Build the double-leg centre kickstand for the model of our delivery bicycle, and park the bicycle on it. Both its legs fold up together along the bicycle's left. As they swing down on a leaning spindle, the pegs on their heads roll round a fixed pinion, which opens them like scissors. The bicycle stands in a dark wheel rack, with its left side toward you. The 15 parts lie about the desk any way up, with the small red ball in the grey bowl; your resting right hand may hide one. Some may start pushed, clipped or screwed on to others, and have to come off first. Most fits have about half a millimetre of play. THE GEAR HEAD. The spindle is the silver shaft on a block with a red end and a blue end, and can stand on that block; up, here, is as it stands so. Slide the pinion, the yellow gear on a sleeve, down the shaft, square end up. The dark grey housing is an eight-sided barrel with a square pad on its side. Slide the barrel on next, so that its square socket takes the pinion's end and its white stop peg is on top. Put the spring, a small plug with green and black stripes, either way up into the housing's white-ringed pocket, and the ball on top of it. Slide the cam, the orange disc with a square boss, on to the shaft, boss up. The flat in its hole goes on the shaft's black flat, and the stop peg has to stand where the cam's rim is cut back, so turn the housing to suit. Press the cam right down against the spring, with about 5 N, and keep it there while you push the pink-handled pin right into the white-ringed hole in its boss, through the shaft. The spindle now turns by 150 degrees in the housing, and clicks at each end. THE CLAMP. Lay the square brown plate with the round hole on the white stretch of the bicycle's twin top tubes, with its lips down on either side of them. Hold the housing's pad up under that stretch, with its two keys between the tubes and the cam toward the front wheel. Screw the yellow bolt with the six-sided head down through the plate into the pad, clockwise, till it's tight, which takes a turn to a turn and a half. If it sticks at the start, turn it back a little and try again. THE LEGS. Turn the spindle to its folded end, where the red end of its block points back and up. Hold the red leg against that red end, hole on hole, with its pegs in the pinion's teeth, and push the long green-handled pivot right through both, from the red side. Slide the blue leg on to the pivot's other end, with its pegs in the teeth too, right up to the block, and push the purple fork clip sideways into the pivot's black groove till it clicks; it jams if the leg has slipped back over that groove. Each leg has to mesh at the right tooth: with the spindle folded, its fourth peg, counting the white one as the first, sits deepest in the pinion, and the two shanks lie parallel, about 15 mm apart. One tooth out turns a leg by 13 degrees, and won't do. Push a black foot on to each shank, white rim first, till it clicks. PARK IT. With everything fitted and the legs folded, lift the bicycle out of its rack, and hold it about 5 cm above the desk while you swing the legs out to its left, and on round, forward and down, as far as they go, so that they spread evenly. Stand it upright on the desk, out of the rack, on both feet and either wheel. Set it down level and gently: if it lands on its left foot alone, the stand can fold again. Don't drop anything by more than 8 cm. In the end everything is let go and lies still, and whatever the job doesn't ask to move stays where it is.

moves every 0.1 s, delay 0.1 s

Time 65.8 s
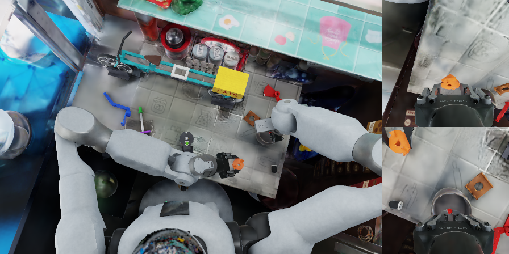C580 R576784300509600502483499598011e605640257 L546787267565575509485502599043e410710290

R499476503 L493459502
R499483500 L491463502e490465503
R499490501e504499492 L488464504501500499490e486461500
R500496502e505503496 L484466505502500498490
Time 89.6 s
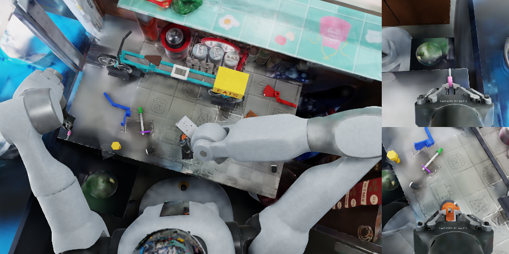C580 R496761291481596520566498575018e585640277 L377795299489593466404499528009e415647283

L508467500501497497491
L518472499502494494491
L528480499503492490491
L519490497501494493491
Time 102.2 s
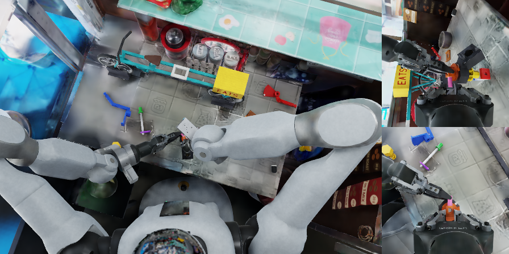C580 R496770292480596520565498576018e580641281 L491769295584535541475592471017e381664272

R501501498 L482488492
R500500499500497500490 L478481490
R500500499500495500490 L477476489
R501500499500497500490 L486483493
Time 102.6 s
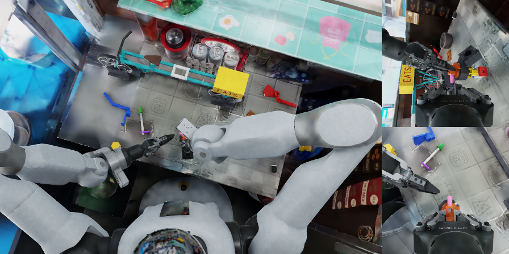C580 R495770292480596519563498578018e580641281 L484763292584536540475592471017e377657266

R502500500499494500490 L491488495
R501500499499489500490e500494495 L491488495e493486483
R502501500500489500490e497491495 L493492497e494492487
R503501501500490499490 L497497500
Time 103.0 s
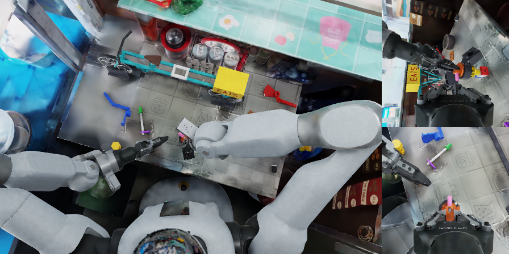C580 R495770292477596516554499584018e581640280 L479758290584535541475592471017e375650259

R503501501500493499490
R502501501500495499490
R502501500500497500515e493491497
R502501500500500500515e492491497
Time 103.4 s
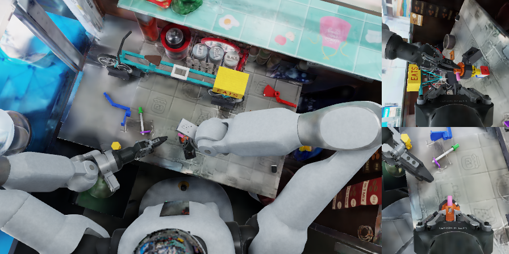C580 R495770292475596514545498589018e580639279 L479757290584535541475592471017e375650258

R503500500500500499512
hold
hold
hold
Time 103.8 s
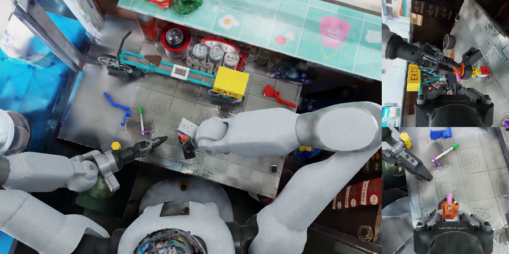C580 R495770292476596514544498590031e579637278 L479757290584535541475592471017e375650258

hold
R500494500
R500488500
R505482502e500480481
R511480504500501500500e502476475
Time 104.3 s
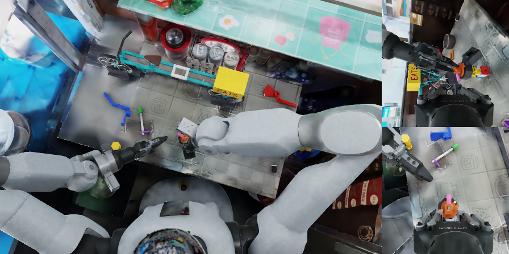C580 R496767292476596514544498590031e580635276 L479757290584535541475592471017e375650258

R525490510500503498506
R533501511499504498506
R529504509499504499505
R528506510499503499508e501490488
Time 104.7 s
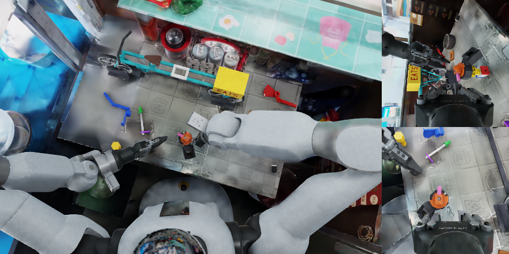C580 R505764295478596514547498588036e584630269 L479757290584535541475592471017e375650258

R532509511499503498507e496488489
R537511514500504497500
R523507509500503499500
R523507509499503500506e498495495
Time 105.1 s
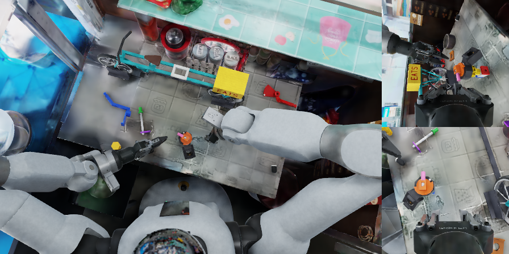C580 R517768299480597513550498587043e586628265 L479757290584535541475592471017e375650258

R529508511499503499506e496493495
R537510514500504497500
R523507510500503499500
R523507509499503499506
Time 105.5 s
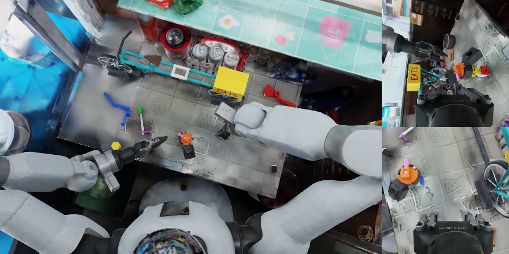C580 R527771302482598513553498585049e586627263 L479757290584535541475592471017e375650258

R529509511499503499506e498498499
R535511512499504499500e498499500
R525507509500503498500
R524507510500503498506
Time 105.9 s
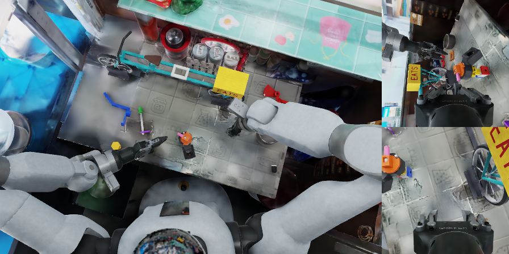C580 R538775306484598512556499583054e588628263 L479757290584535541475592471017e375650258

R529509511500503499506
R536511513499504499500
R524508508499503499500
R521507509500503499506
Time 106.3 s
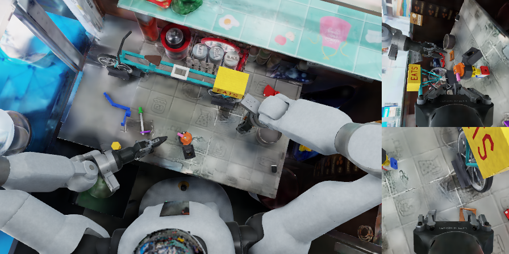C580 R549778309486598512559498581060e590630263 L479757290584535541475592471017e375650258

R520507508500502499506
R522507508
R517505506499502500500
R515505505
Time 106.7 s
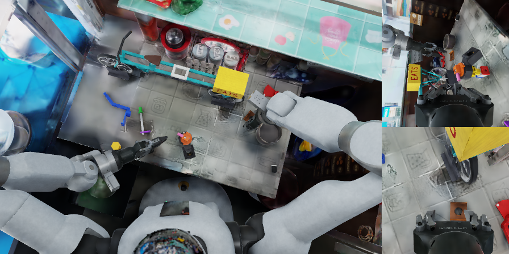C580 R556780312488599512560498580065e592631263 L479757290584535541475592471017e375650258

R511504504
R509503503e509506498
R507502503500501499500e509506498
R507502503
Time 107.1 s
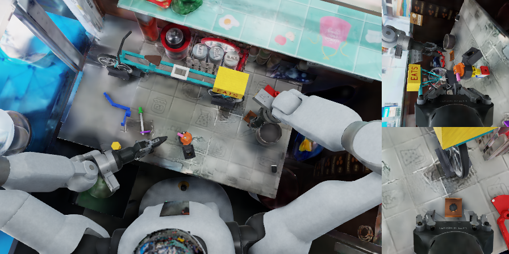C580 R560782313488599511561498579065e594633263 L479757290584535541475592471017e375650258

R506502504
R508503503
R507503502500501500500
R504502501
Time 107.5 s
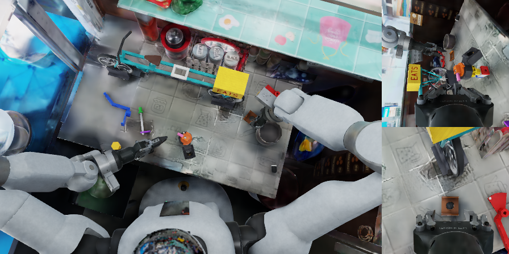C580 R563783314489599512562498579065e595634263 L479757290584535541475592471017e375650258

hold
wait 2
R500505501
R499510502
R497515502
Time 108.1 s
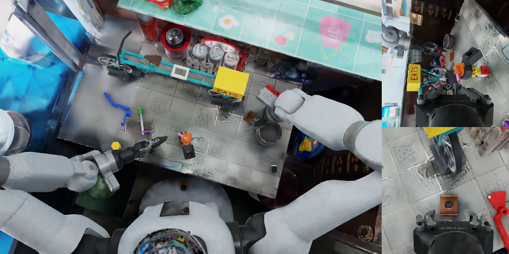C580 R563784314489599512562498578065e596635264 L479757290584535541475592471017e375650258

R497516503
R497515502
R498512502e506512506
R498509502500501500496e506511504
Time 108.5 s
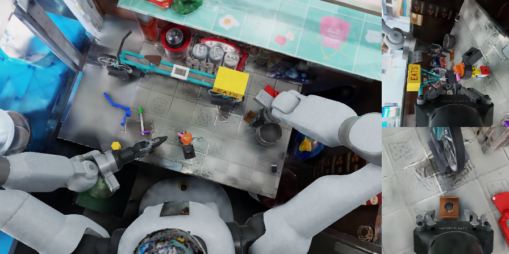C580 R563790315489599512562498578065e596640268 L479757290584535541475592471017e375650258

R498508501
R498507502
R498507501
R498505502
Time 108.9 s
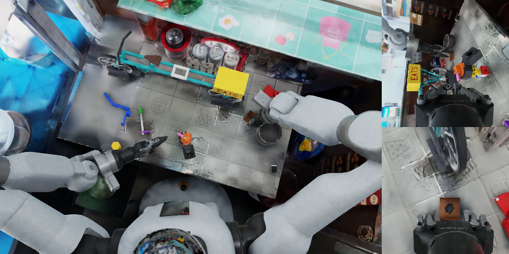C580 R562793315489599511563498578062e597643270 L479757290584535541475592471017e375650258

R498504502
R499504502
R499502502500500500471
R499500501500500500471
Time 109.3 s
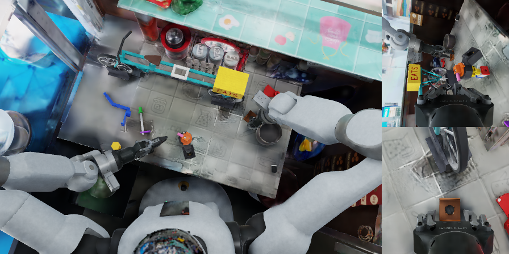C580 R562795316489599511563498578058e597644271 L479757290584535541475592471017e375650258

R499499501500500500480
R499500499500500500487
R499500500500500500487
R498500500500500500487
R499500500
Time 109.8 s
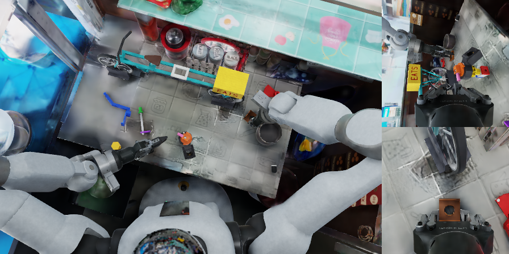C580 R562795316489599512563498577047e597644271 L479757290584535541475592471017e375650258

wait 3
R500491500
R500483500
R499472500500499501490
R499466499
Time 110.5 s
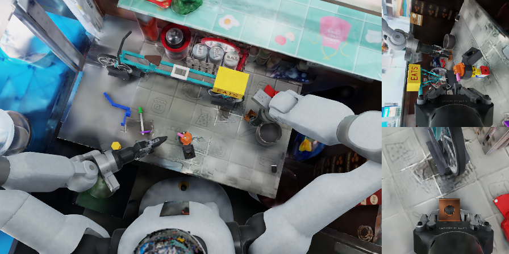C580 R561791316489599511563498578047e597641269 L479757290584535541475592471017e375650258

R500470501
R494472497499498505490
R488472493498496510490
R482476493499494514490
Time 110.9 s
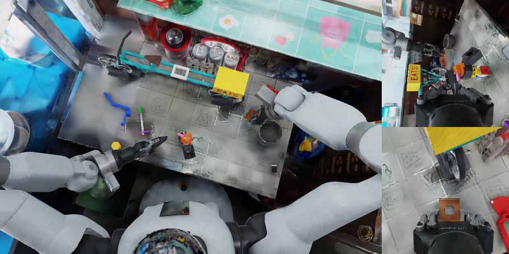C580 R559779314483598509560503580047e598635261 L479757290584535541475592471017e375650258

R479483492499493516490
R478487490498493517490e528519484
R479487491498493517490e529524485
R476485492498493518490
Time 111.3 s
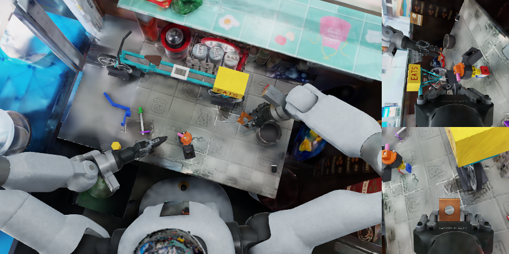C580 R550772309461592502549518585047e606638254 L479757290584535541475592471017e375650258

R476486492498492517490
R477487491497492517490
R478488491497492517490e518528499
R478488491498493517490e517529500 L502499499500501498500
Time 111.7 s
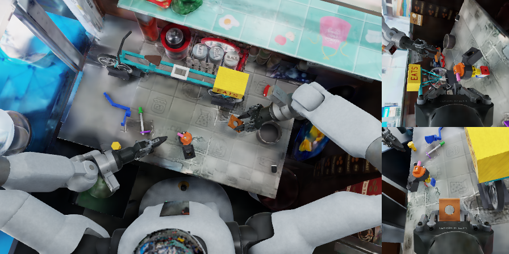C580 R540767305440579492531533589047e612646253 L479757290584535541475592471017e375650258

R476487491498493518490 L504497498499503496500
R477487490497492517490 L506494497499505491512
R478488491497492517490 L508492496500507488512
R477488490498493517490 L508492496499508487520
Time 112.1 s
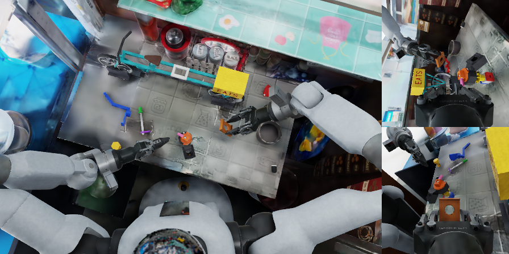C580 R530762300423561481511541590047e616655256 L481755288589527535483594471023e374653259

R477488489498494517490e503525512 L509491497499509486514
R477486488498494518490e504526510 L509491497500509485519
R476486488498495519490 L508491497500509485513
R476486487498497519490 L509491496499510485519
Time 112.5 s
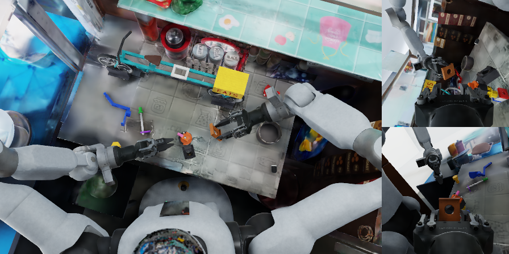C580 R520756295413540472491544589047e616664261 L485750285597508522499596471045e372663263

R476486486499498518490 L510491496499510486513e500531511
R476486486499497518490 L509493496499509487519e499530508
R479487486499497516490 L506493499500506489513
R485492490499498511490e500520506 L505496500500504493509
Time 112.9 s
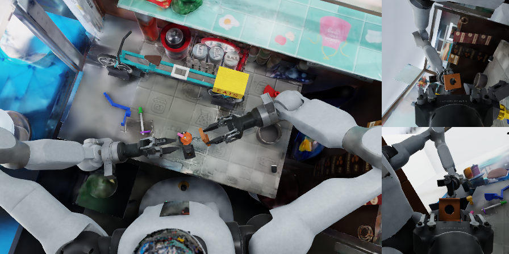C580 R510750289407515468476541588047e616673266 L489746282599488509515594468066e373674267

R488493493499499509490e501518504 L504498499500503496505
R490493494500499509490 L503499498500502497500e492514494
R491495495500499507490 L502499499500502497500e489514490
R493496496499499506490 L501499501
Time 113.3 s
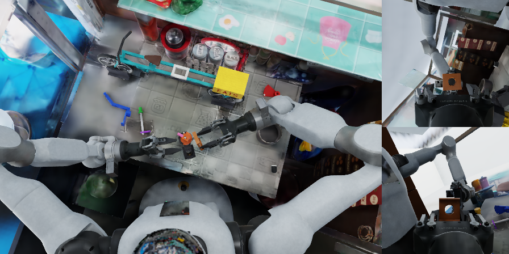C580 R504747286406502466469538587047e615680268 L490744282598482505519592467074e372679268

R494496497500499505490 L501499500500501499500
R496498498e503511498
R496497498500500503490e504512496 Le494507494
R496496498499500504490 Le493508493
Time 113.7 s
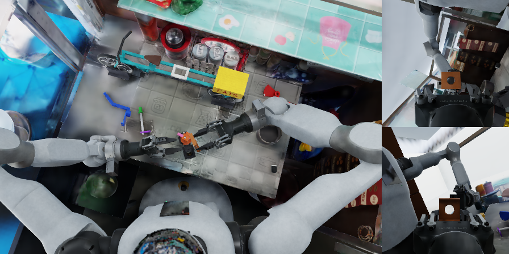C580 R502746285407497464466537587047e614683270 L490744282598480504520592466074e371681267

R496496497499499505490
R497497498500499503490
Re503506497
Re503505496
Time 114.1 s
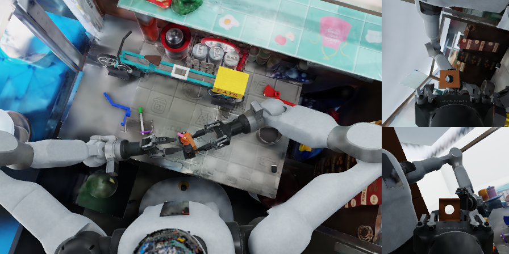C580 R500745283407492464463536586047e614686270 L490744282598480505520592467074e370682266

hold
hold
hold
hold
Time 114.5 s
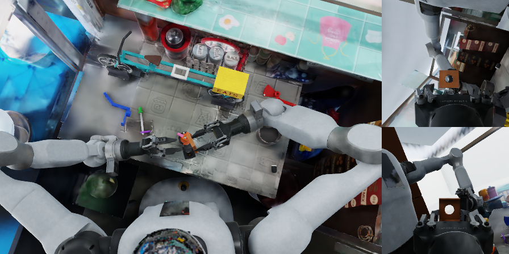C580 R500744284407492464463536586047e615687269 L490744282598480504520592467074e370682266

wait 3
L508498501
L515496501501500499500
L513496499
L511497498500500499494
L511497500500500500494
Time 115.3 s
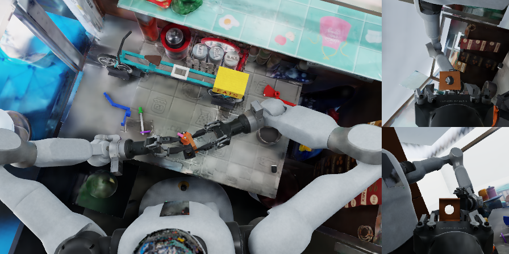C580 R500745284407492464463536586047e615687269 L494743282598479505521592468073e371683267

L512496499
L510497499
L508497499500500499500
L508497499
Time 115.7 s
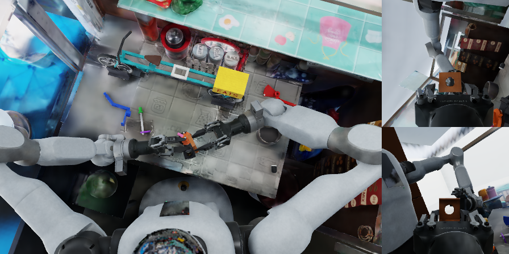C580 R500744284407492464463536586047e615687269 L498742282598479505521592468069e373684269

L506498499
L506498499
L506499500
L505498499500500500471
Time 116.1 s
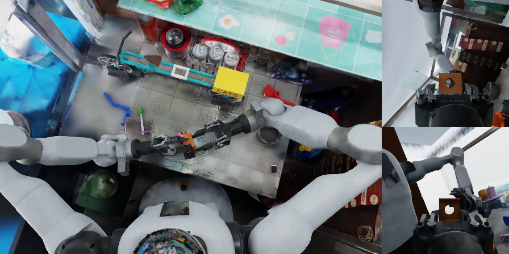C580 R500745284407492464463536586047e615687269 L500742282598479505522592468069e374684270

L503499499500500500471
L501499499500500500479
L501499500500500500487
L501499500500500500487
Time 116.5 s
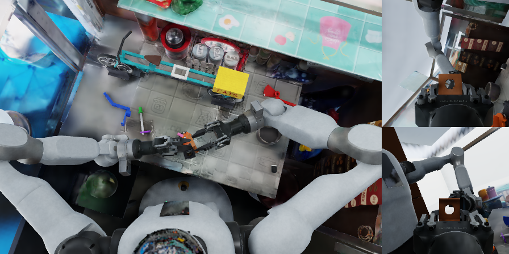C580 R500744284407492464464536586047e615687269 L501742282598479505521592468053e374684271

L501499500500500500487
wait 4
R500500500500500500517
R500500500500500500517
R500500500500500500514
hold
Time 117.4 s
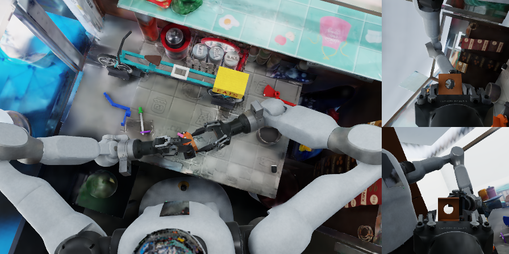C580 R500745284407492464464536586061e615687269 L501741282598479505522592468053e374684271

hold
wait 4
R504501502
R509501503
R517502507 L493501500
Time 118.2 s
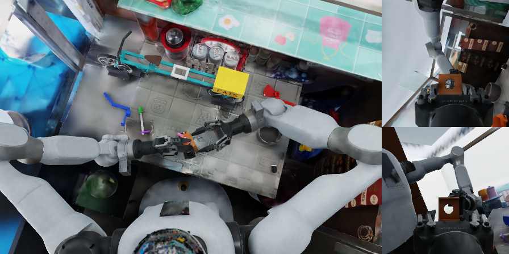C580 R501745284407492464463535586063e615687269 L501741282598479505521592468053e374684270

R522502510 L487503501499499501490
R519503509e508509488 L483504510496498505490
R514502507e508509489 L483502515493497508490
R507500504 L489499523492495511490
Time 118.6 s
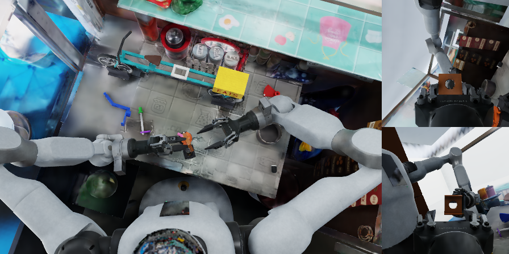C580 R508746287407492464463536586063e617688266 L496743285598484507518592464053e372680267

R503499502 L494498526490495513490
L497495526489496514490
L497496526489496515490
L497496525490496515490
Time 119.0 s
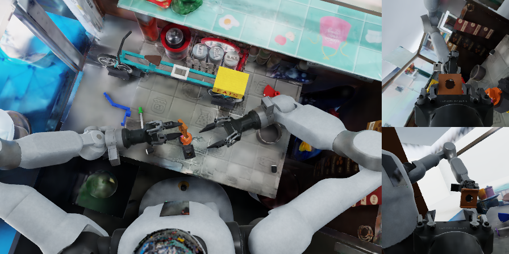C580 R509746287407492464464536586063e618689265 L493743297599505516503587451053e371664262

L497497525490495514490
R493502500502501498500 L497497525490495514490
R486505500503502496500 L497498525489496515490
R475507499505503494496e502499497 L497498524490497514490e522466492
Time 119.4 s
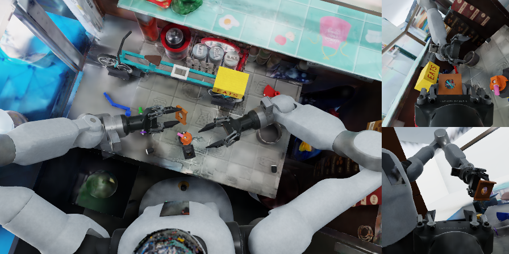C580 R508747288406495465466535587063e618689265 L492743309593529521491577437053e381645261

R468511497506504491500e502499497 L496498524492497513490e513477491
R471505497505503493500 L497496520494497509490
R471505496505502494495 L499496518495498509490
R467509498507503492495 L498499519494497510490e511488497
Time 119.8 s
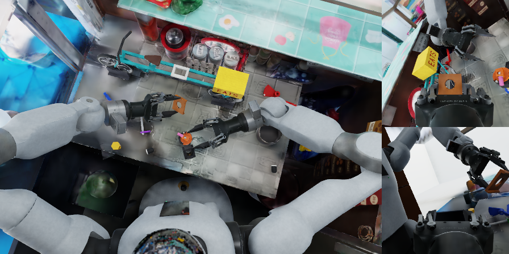C580 R497751288405508471475531591060e618687264 L490743318586546521482566427053e389634258

R466508495506503491500 L498497520494497510490e506493497
R466508494506503491495e495498507 L498495521494496509490
R465510494506503491500e493501510 L498496522494497510490
R464508494506502492500 L498497521494497510490
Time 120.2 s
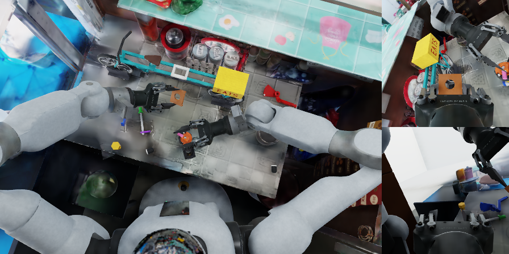C580 R484756288405524479485525596054e616685268 L489743325577561519477554419053e394629258

R465510494506501491500 L498497522494497510490e515495505
R465511495507500490500 L498497522493497510490e515497507
R465510495507500490500 L499496523494497509490
R465511496506499490500e476503525 L498497522494497510490
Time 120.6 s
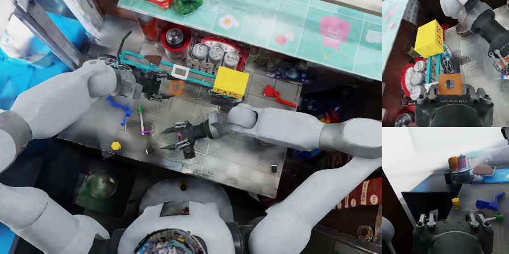C580 R470761288409539485492518598052e609684276 L488743333567573515474542413053e402626261

R465513495506498490500e472505526 L498498522494496510490
R464514497506499491500 L498498522494496510490e515506514
R478507495503498495500 L500498514496498505490e502508510
R478508496503498494500 L501497514496498504490
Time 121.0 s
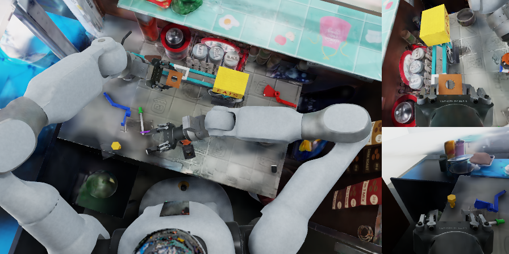C580 R458766288416553488493511599052e598684286 L486743341555583511474530408053e410626265

R473514501505500491500 L498499515494497507490
R465513499507498490500 L500497519495498508490e513510516
R478508498504499494500e474505515 L500497514497499505490e500511511
R481506500503499495500e478507511 L501498509498499502490
